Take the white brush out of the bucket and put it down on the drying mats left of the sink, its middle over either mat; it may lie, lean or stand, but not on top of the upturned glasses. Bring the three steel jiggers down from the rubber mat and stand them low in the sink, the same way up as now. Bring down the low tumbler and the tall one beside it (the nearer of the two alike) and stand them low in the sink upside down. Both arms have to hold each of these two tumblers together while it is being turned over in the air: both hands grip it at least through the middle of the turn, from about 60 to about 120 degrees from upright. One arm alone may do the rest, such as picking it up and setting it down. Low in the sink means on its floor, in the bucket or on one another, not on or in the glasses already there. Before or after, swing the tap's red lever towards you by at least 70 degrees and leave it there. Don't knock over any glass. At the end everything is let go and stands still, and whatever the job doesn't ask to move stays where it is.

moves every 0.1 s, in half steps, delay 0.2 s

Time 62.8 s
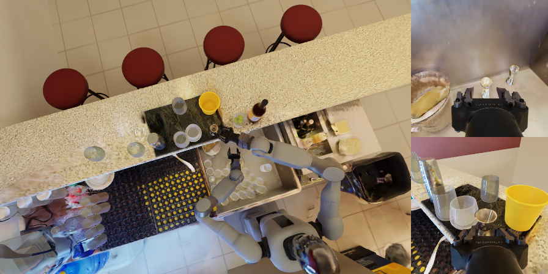C580 R507810316424551540546500589031e652769261 L555939309503565576600499497054e494845197

R525496482 L494478493
R524496484 L492480493
R524498484e527482492 L492478493500498500500
R524496484e528480490 L491478494
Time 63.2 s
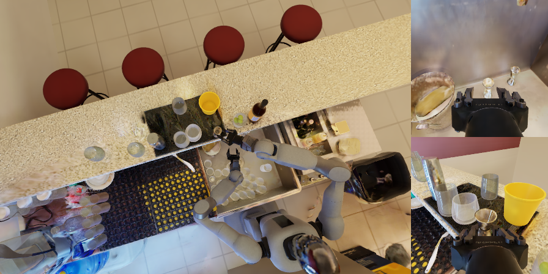C580 R512809313424551540546500589031e658768261 L553935307502565576600500498054e492843195

R526498485 L494476493
R528500485 L490478492500498500500e490498483
R527500487 L492478493e492500484
R525500486 L495482491
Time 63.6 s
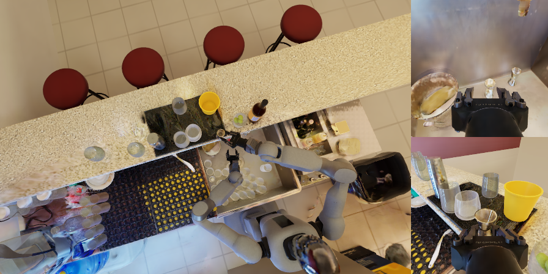C580 R517809309423551540546501589031e663765260 L551931305501565576600500499054e490841193

R526500485 L493482491
R526500485 L490480492498498499500
R526498485 L491476494
R524498484e525484486 L491478494
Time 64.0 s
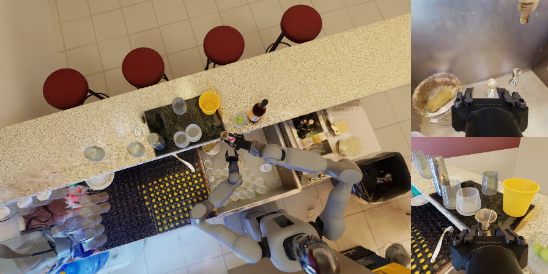C580 R522809306423551540546500589031e669764259 L549928303500566576600500500054e488841189

R526498485e525482486 L490480492
R528500485 L492478493500498500500
R527500487 L491476494
R526500485 L494476493
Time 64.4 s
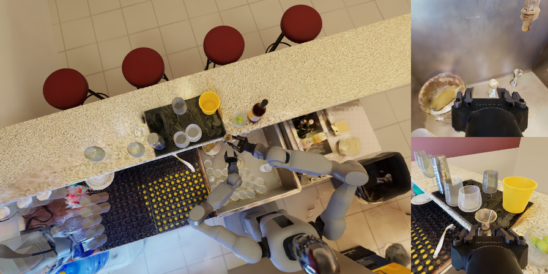C580 R527809303423551540546501589031e674762257 L547925301499566575600499501054e486838187

R525500486 L490480494500498500500
R526502489 L492480493
R528504490 L492478493e493500484
R528506490e526488485 L490476492500498500500e494500483
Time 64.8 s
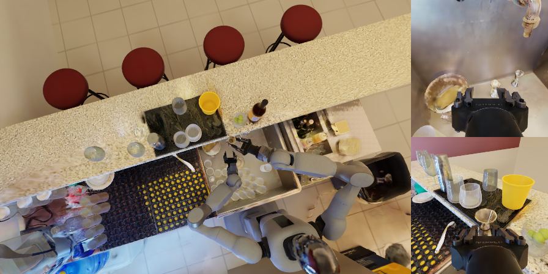C580 R531809300423551539546500589031e679762256 L545922300498566575600499503054e484837185

R528506490500502500490e524486484 L493480491
R528506490 L495482491
R526508493500504500490 L492482493500498500500
R527512498 L490478494
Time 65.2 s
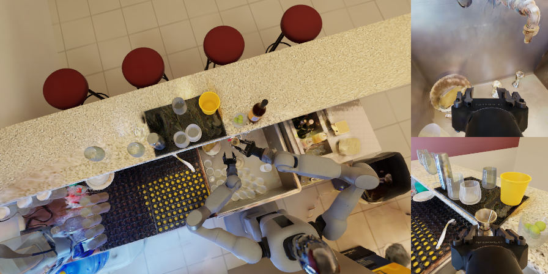C580 R536810298423551540546501589031e683760254 L543917298497566575600499504054e483836182

R528514496 L492478493
R529514499502504501490 L490476494502498501500
R527512498 L493478495
R524516499500504500490 L493478495
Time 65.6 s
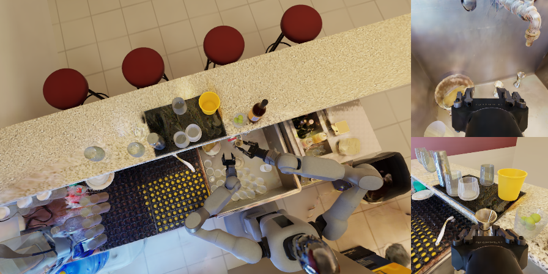C580 R542813297424550542548501587031e689761253 L540914296496566575600500505054e481834179

R524518505 L490478494500498500500
R524520505500504500490 L490476494
R524522505500506500490 L493476495
R522520505 L491478494502498501500
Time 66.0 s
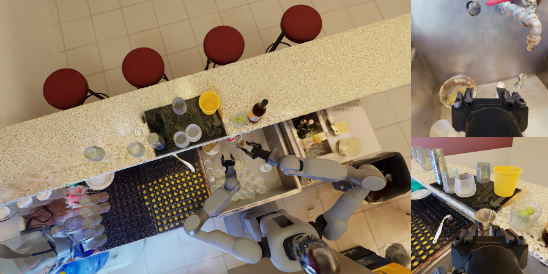C580 R547815297425550544551501586031e692762253 L538910294495566575600500507054e480832177

R522522505500504500490 L491478494
R522522509500506500490 L491478494
R523524507498506499490 L491476496502498501500
R523522507500506500490 L491478496e497502486
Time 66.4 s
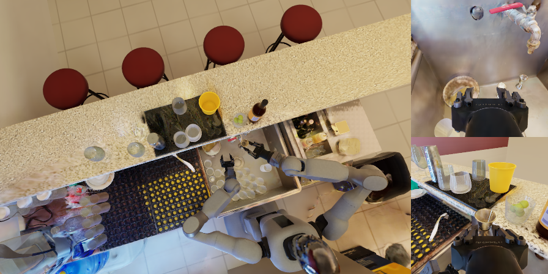C580 R551819298427550546554500584031e695763252 L536907292494566575600500508054e479831174

R523522507 L493478495500498500500e497504486
R522524505500504500490 L490480494500496500500
R521524506498506499490 L493480495
R521524506 L491480494502498501500
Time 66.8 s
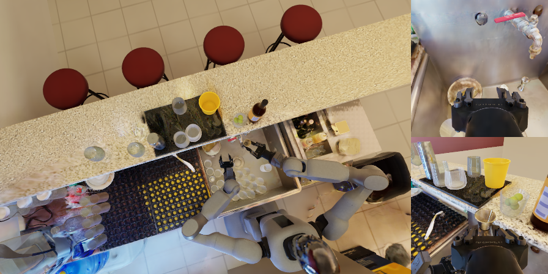C580 R556823299428550549557500582031e698765252 L534902291492566575600500510054e478830172

R523522507500504500490e515520506 L489476495
R522522509500506500490e515520506 L491478494503498499500
R519522506500506500490 L491478496502498501505
R517518505 L493478497502498501505
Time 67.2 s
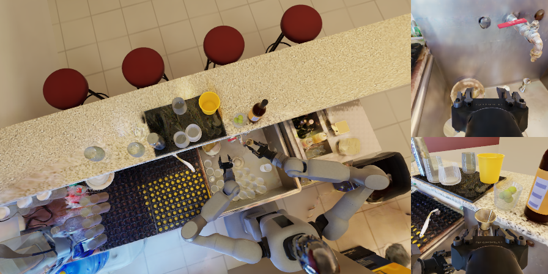C580 R560828301431551551560500580031e700767253 L532899290491565575599501511054e477829169

R521522506500504500490 L490476498504496502500
R523524507499506502490 L488476497
R522524505500506500490 L492476499
R522524505 L489476500502498501500
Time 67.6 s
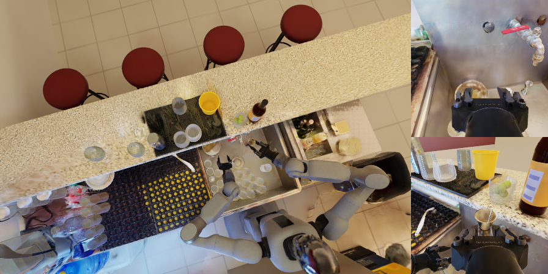C580 R564831302432550554562500578031e703770253 L530895289489564576599501514059e477828167

R521522506500504500490 L490478498504496502500
R522522509498506499490 L491476496
R523524507498506499490 L493476497503498499500
R521522506e514520503 L490476498504498500500
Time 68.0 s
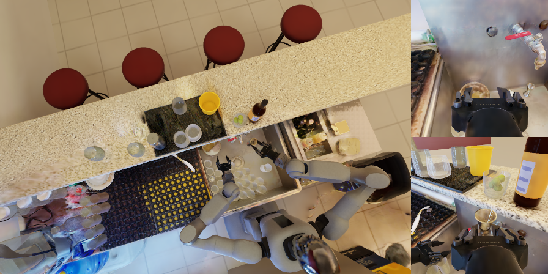C580 R568835303434550556565500576031e705772253 L528892288487563576599502516059e476826165

R523524507500506500490 L490478498504496502505
R521522506500506500490 L489476500504496502505
R520520504500504500490 L491474501
R523524507500506500490 L487476499502496501500
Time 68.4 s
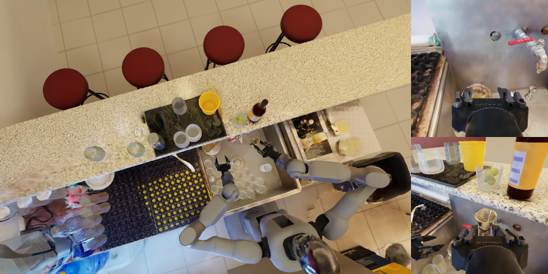C580 R572839305436551558567500574031e707774253 L526888287485562577598502518060e476825163

R521522506 L489476500e499504491
R520524504500504500490 L494476500504498502500e499506491
R521524506500506500490 L491480496504496502500
R521526506 L491482496
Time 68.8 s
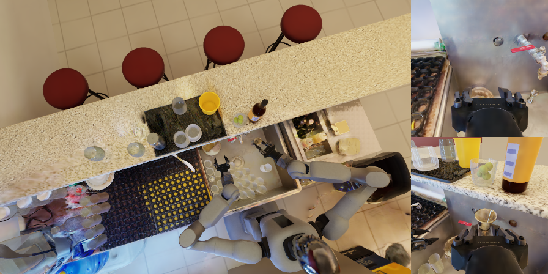C580 R576843306438550561570500571031e709776253 L523883287483561578598502520063e475825162

R520526508498504499490 L490478498504498502500
R520524508497506501490 L489476500504496502500
R519524508500506500490 L491476501504496502505
R516526509500506500490 L490476503504496500505
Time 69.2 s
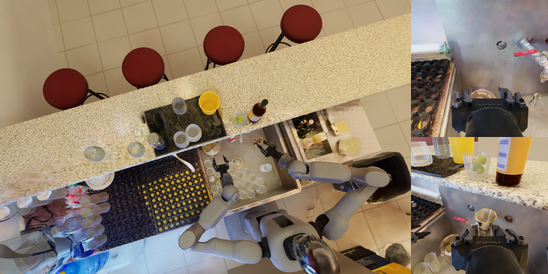C580 R580847307440550562572500569031e711779253 L521880286480559578597503523063e475824160

R516528509e506524507 L489476500504496500500
R516528509500504500490e508524507 L487476499504498502500
R516526509500506500490 L489476500504498502500
R512526507 L489476500504496502500
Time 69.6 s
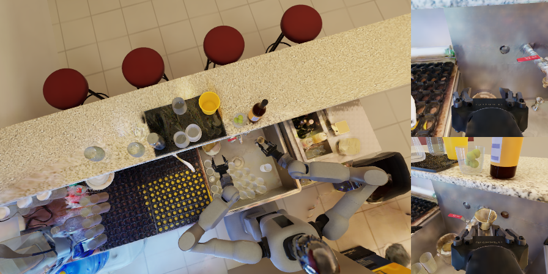C580 R583852309442550564575500566031e711781254 L519876285478557579597503525067e475823159

R511530509500504500490 L490476498
R513530512498506499490 L489476500504496502500
R511530511498506499490 L489476500506496502500
R509526510500506500490 L494478500
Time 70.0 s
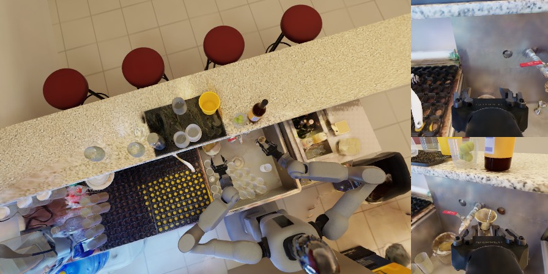C580 R586857311444550566577501564031e712784255 L516872285475556579596503528067e475822157

R509528510 L489476500504498502505
R506530511500504500490 L489474500504496502505
R505532513 L490476498
R504532512501504498490 L489476500504498502500
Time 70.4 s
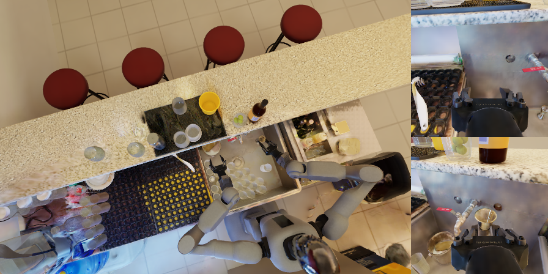C580 R587862313447550568579501561031e710786257 L514868285473553580595504530070e474821156

R505528513501506498490 L489476500504496502500
R502528512e491524511 L490478498
R499530513500504500490e493526512 L491476501504498500500
R501530513 L489476500506496502500e500506494
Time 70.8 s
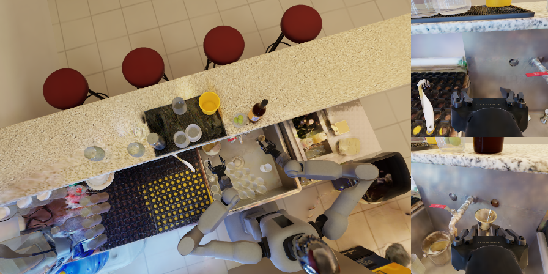C580 R588868315449550570581500559031e708789259 L512864284470552580594504533071e474821155

R497526512500504500490 L491476501504496502500e501506498
R499526513 L494482500502498501500
R497528512500504500490 L492480499504498502506
R497530514 L488476497504496502506
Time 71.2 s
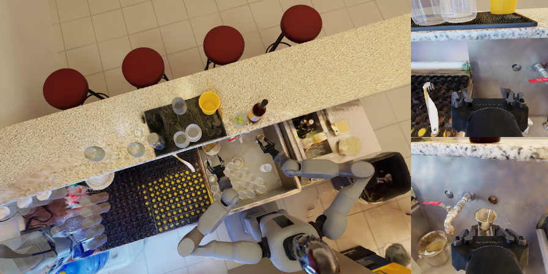C580 R588873317451550571583500556031e706793261 L509860284468550580594504535071e474821154

R493530512500504500490 L489474500
R497530514 L489474500504496502500
R495528513 L487476499504496502500
R495528513500504500490 L492478499504498502500
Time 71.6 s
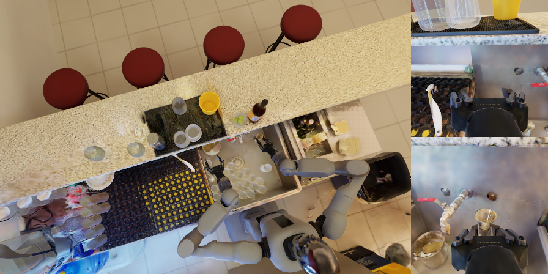C580 R587878320453550573584501554031e702795263 L507856283465548580593504537077e474820153

R493528512 L489476500504496502500
R491528511500504500490 L487476499504496502500
R492526514 L489474500504498502500
R490526513e485526509 L490476498504498502500
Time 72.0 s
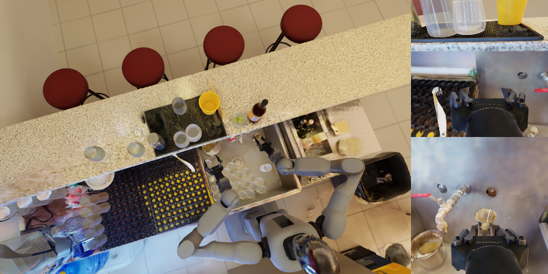C580 R586883322454550573585501552031e699798265 L505853282463547580592504540077e474820153

R492524514500502500490e488528508 L492478499504496502505
R492526514500504500490 L490478498504496502505
R490526513 L491476501
R490526513500504500490 L489476500504498502500
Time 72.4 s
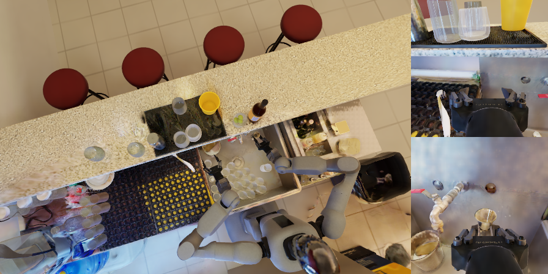C580 R585889325456551574586501550031e696803267 L503849282460544580590505542079e474819152

R492524514 L489476500504496502500
R491524511 L490476498504496502500
R492526514502504501490 L491474501504496500500
R490526513 L489476500504496500500
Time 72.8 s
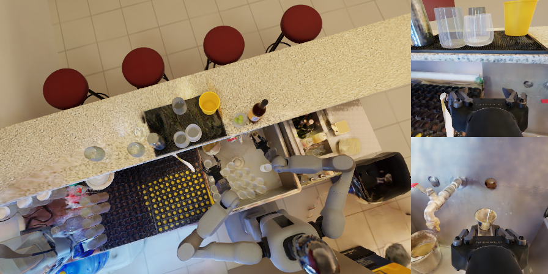C580 R584894327458551575587501548031e692806269 L500845281458543580589505545081e474818152

R489528511501502498490 L487476499504496502500
R492524514500502500490 L487478499504496502500
R492524514500504500490e486526503 L489478500504498502506
R492526514 L488476497504496502506
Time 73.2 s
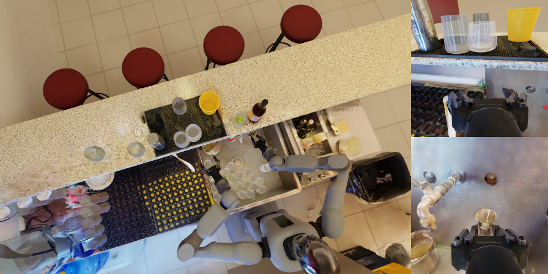C580 R582899330460550576588500547031e688810270 L498841281456540580588504547081e474818151

R488528513500502500490 L488476497
R490526513500504500490 L489476500504498502500
R490524513 L489476500504496502500
R490524513 L487476499504496502500
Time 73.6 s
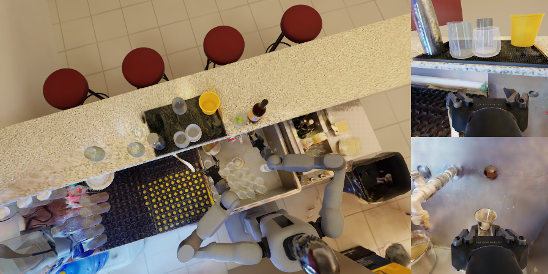C580 R581904332461551577589500545031e685814271 L496837280454539580587504549086e474817151

R492526514502504501490 L489476500504498502500
R492526514 L487478499504496502500
R489526511 L487476499
R492522514500502500490 L489478500504496502500
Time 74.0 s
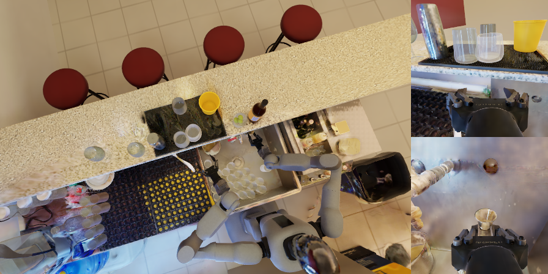C580 R579910335463550578591500542031e681818272 L494833280451536579586504551086e474817150

R491524511 L488476502506496502506
R489526511500502500490 L489478500504496502506
R492528510e488532497 L489474500504498500505
R492528510501502503490e488532497 L489474500504498502500
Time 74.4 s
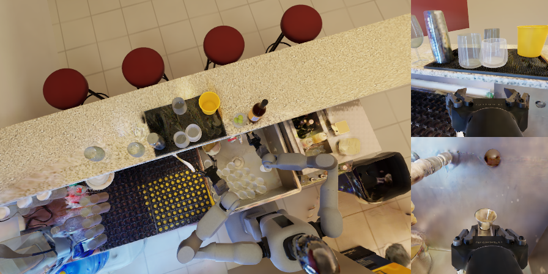C580 R578915337465551579591500541031e678822272 L491829279448534578584504554089e474816150

R494530510499504502490 L486476498504496502500
R493528512 L487478499
R491526511 L487476499504496502500
R494520509 L489480500
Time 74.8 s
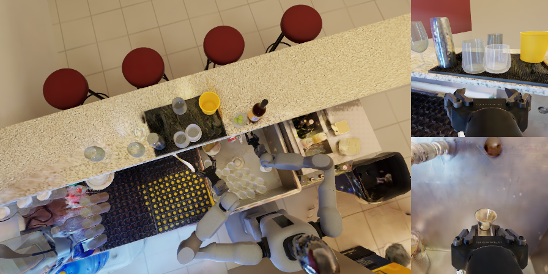C580 R577920339466551579592501539031e675827271 L489825279447532578583503555092e474816150

R495520507 L491482501504496502500
R493524506 L491480501
R493528506 L488476502504498502500
R493530506500502500490 L487474501504496502500
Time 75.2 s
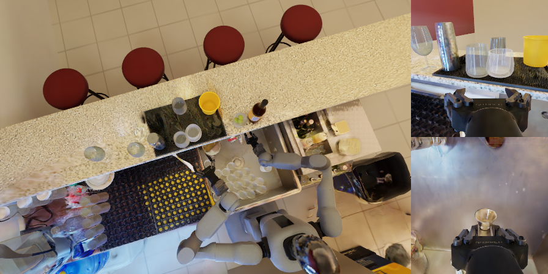C580 R576924340466551579592501539031e673830271 L487822278445531577582503557092e474816150

R494530509e490534492 L486476498
R493530508e493536491 L489476500504496500500
R495530507 L487476499
R496520505 L491482501
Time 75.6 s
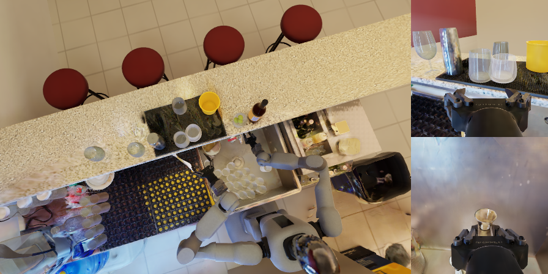C580 R575930342467551579592501538031e670835270 L485817278442529577580502559092e474815151

R494520504 L490480503504498502507
R494524504 L488480504504498502507
R495528502502498501490 L486478503504498502506e499488497
R495528502 L486476503e500486496
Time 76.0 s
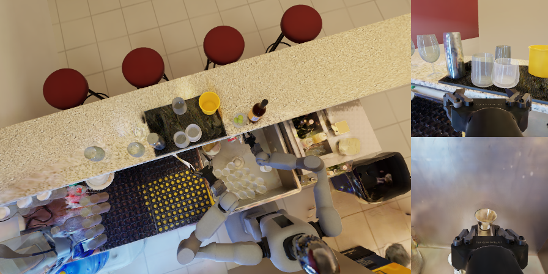C580 R574935342467551579592501538031e668839269 L483814278441527576579502561095e474815151

R497532503501498498490 L485478500
R495532502e497534486 L486478503502498501500
R497530503500496500490e500534485 L486478503
R499524502 L490482503
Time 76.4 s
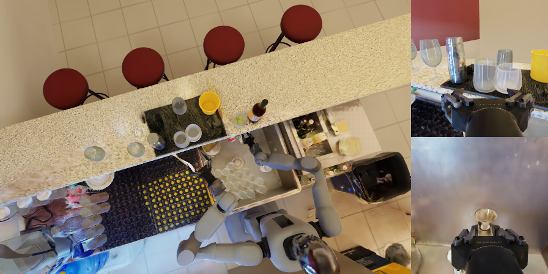C580 R573941343466550579592500539031e666843267 L480810278440526576579501561099e474813150

R502522505 L491484505502500501500
R497524503502498501490 L491486507502502501500
R494530498 L488484508
R498530499501498498490 L486484507503502499500
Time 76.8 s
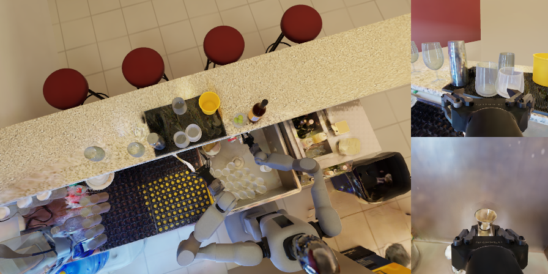C580 R573946343465551579591501541031e666848265 L479808279440525576579501562099e474813150

R497530501 L487484510
R496530500500496500490e496532483 L486484507502502501500
R498532499e499534480 L488484508
R504526502 L490488504502502501500
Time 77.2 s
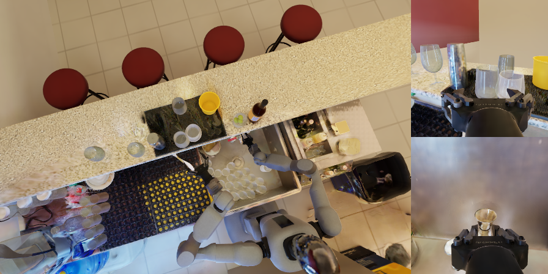C580 R572952343463550578591501542031e663852263 L477805280441524577580500560099e474813149

R501522503501498498490 L490488509502504501500
R496524500 L489490511500504500500
R498530499 L487490510501504498500
R498532499 L489490511501506498500e500490489
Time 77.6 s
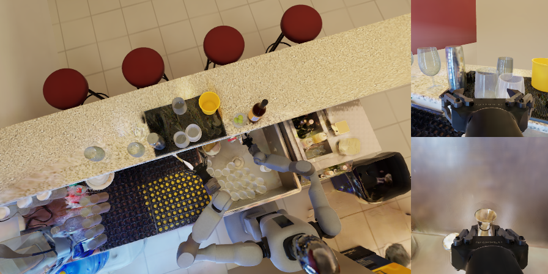C580 R572957343462551578590501543031e663857260 L475804282443524579581501558099e474812148

R497530501e489530478 L487490510
R499528502502498501490e494530478 L487492510500504500500
R502526501 L491494511
R500520500 L491494507500504500500
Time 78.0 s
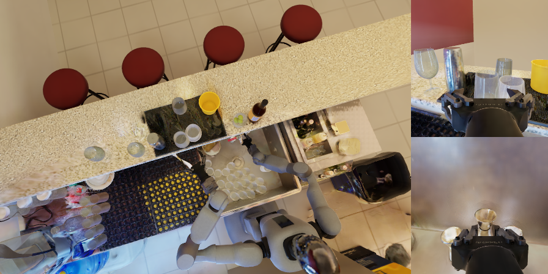C580 R571963343462551577590500544031e660861257 L474802284446524581583500555099e474811146

R496516500 L494494509
R497516501 L491494507500504500500
R499514502 L494494510
R499512502 L491494507498502499500
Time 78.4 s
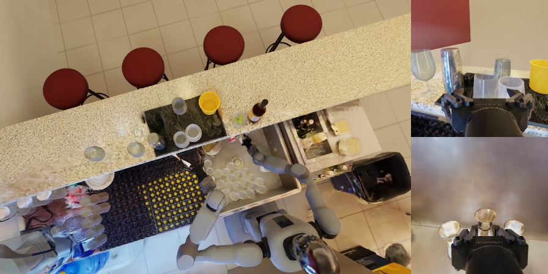C580 R571967343461550577590500545031e658865255 L472802286449524582585500553099e474811146

R498512499 L495494507498504499500
R498512499e497516486 L497492507
R498510499e497516486 L495494507501502498500
R500512500 L495494507502504501500
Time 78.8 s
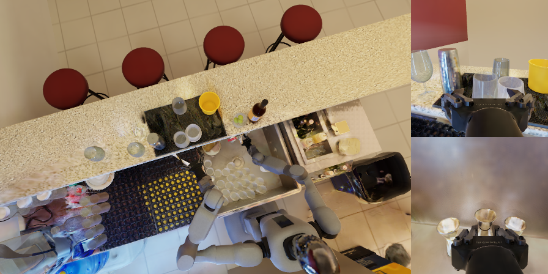C580 R572970343461550577589500545031e656867253 L472802287451526583586500551099e474811145

R498510499 L498496506
R498510499 L494500504498502499500
R498510499 L497502507
R496508500 L497498507501502498500
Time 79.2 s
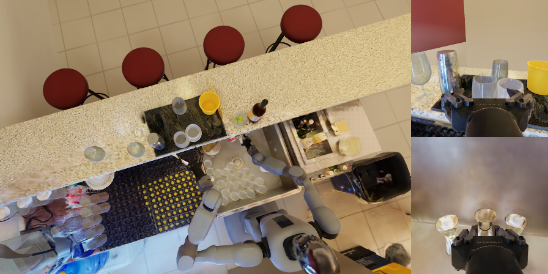C580 R572972343462550577590500544031e655869251 L471801288453525585587500549099e474811145

R497508501 L500494506
R497508501 L496494505500502500500
R500510500 L493496506500504500500
R498508499 L496494505e500490494
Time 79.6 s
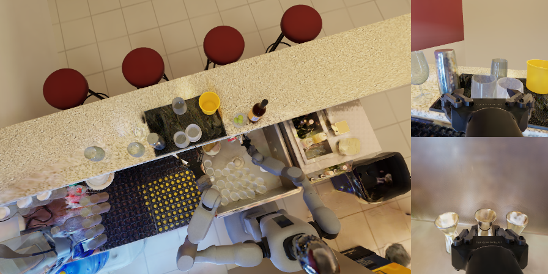C580 R572974343461550577590500545031e653871249 L471801289454526585588500547099e474811145

R498504499 L495496502
hold
hold
hold
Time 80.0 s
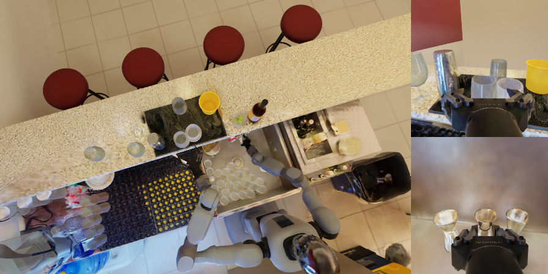C580 R572975343462550577590500544031e652872248 L470801290455526586589500546099e474810144

hold
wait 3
R500500500500500500525 L495504511
R500500500500500500525 L490506520
R500500500500500500522 L486510524
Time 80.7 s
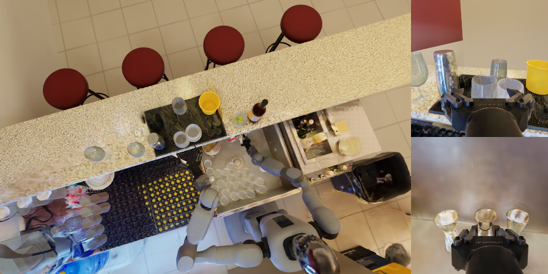C580 R571975343461550577590500545032e651872248 L470801290456526586589500546099e474810145

R500500500500500500508 L486512523
R504496491 L486512523
R509490484 L484512524
R510486480 L483512526
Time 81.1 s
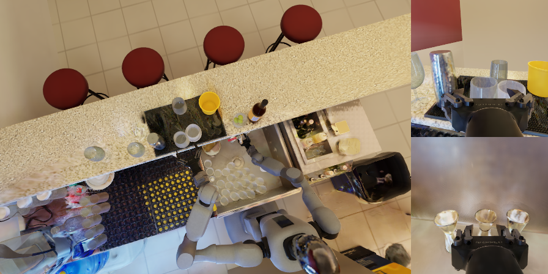C580 R572975343461550577590500544054e652871248 L468801295456525586589500546099e474810148

R507488488 L489510517
R504486484 L489510515
R509480484e539494510 L488510519
R509478482498500499500e544492509 L486512523
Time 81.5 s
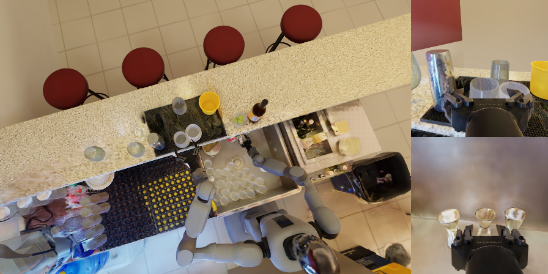C580 R573973340462550577590501544055e658870251 L466803299456525586589500546099e474810151

R507486488 L489510515
R503482488 L490510513
R506476491498500499500 L489510515
R508472490497500497500 L488510519
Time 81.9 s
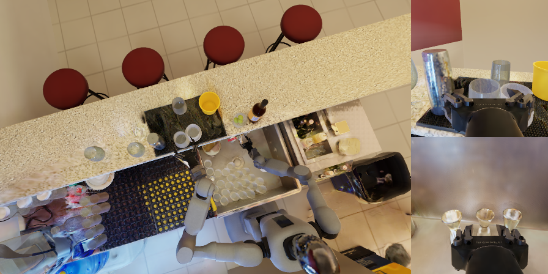C580 R574969337462551577590501544055e664868252 L464804303456525586589500546099e474810154

R504474491 L489510517
R503474493496502498500 L491508511e500488504
R505474493 L495508507e499486502
R502468496496502498500e525488508 L496500505
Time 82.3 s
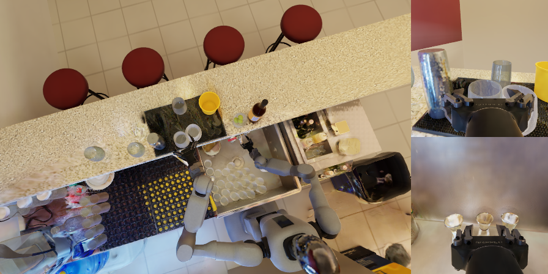C580 R575965335463552577590501543055e668865255 L462805306456525586589500546099e474810156

R503468499e524488505 L498502506
R503468499496502498500 L498502506
R503470499496502498500 L497502501500500500460
R500466500496502498500 L498502499500500500460
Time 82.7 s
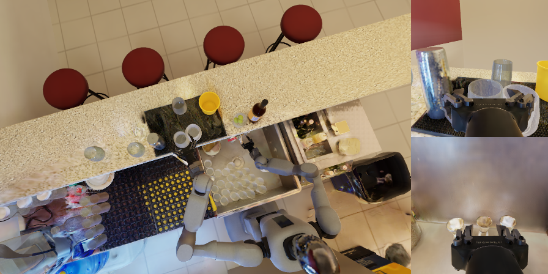C580 R576959334465555576591501542055e672863257 L461806307456526586589500546099e474808156

R503468499496502498500 L498502499500500500460
R503466499496502498500 L498502499500500500460
R503470497 L498502499500500500460
R503470499496502498500 L498496499500500500460
